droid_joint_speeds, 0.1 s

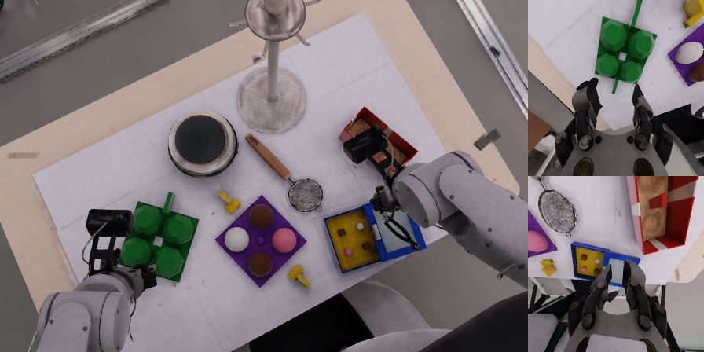R joints -102 -61 76 -117 -69 22 80, 247 -242 89, 14 2 -99, 5 -100 -2, 19. L joints 76 -47 -52 -105 50 9 -62, 339 220 104, 26 -15 -95, -48 -88 1, 56. Camera 230 20 1024, 16 -8 -98, -46 -89 0

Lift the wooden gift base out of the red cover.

[0.24, 0.17, 0.07, 0.17, 0.34, -0.55, 0.01, 0.85, 0.00, 0.00, 0.00, 0.00, 0.00, 0.00, 0.00, 0.53]
